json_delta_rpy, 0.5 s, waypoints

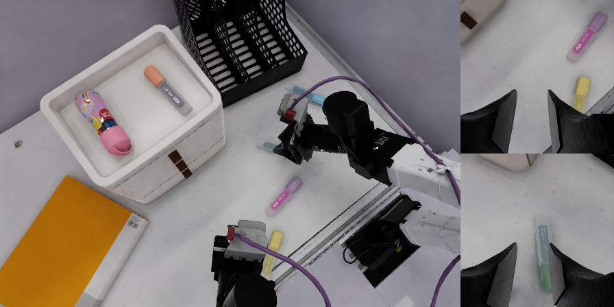R 315 -218 77, 68 48 -56, 50 -86 -12, 36. L 199 -3 146, 61 -54 -58, -69 -72 -4, 36. Camera 211 0 753, 22 -16 -96, -60 -80 -1

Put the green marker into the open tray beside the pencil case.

{"right": {"position": {"x": 11.4, "y": -2.4, "z": -2.5}, "rotation": {"roll": -2.5, "pitch": -8.5, "yaw": 4.9}}, "left": {"position": {"x": -48.4, "y": -43.5, "z": -39.4}, "rotation": {"roll": -4.0, "pitch": 1.6, "yaw": -10.6}}}
